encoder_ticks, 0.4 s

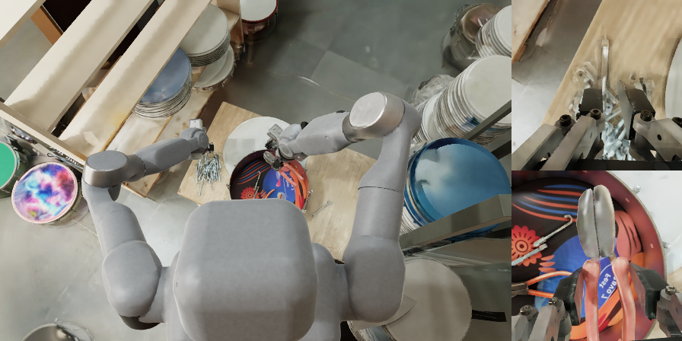R joints 35 74 -120 86 120 -22 8, 463 -92 139, 10 12 -99, 73 -69 -1, 45. L joints -3 -62 81 -62 -124 20 -34, 560 207 49, 29 2 -96, 5 -100 0, 16. Camera -1 -15 1415, 33 1 -95, -2 -100 -2
2446,2894,683,3029,3418,1796,2141,45,2014,1341,2973,1341,641,2271,1663,16

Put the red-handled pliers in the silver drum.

2327,2915,709,2928,3371,1808,2141,0,2035,1310,2978,1406,650,2275,1695,17
